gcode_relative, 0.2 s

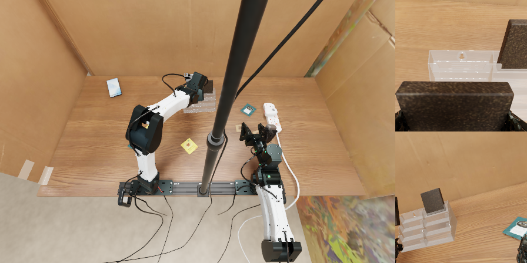R 242 -220 202, 99 15 -3, 13 -93 -35, 86. L 454 66 180, 71 6 -71, 8 -100 -1, 68. Camera -170 41 899, 48 -1 -88, -1 -100 1

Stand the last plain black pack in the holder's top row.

T2 G91 G1 X4.7 Y1.1 Z0.8 A0.0 B-1.4 C0.1 S61.4
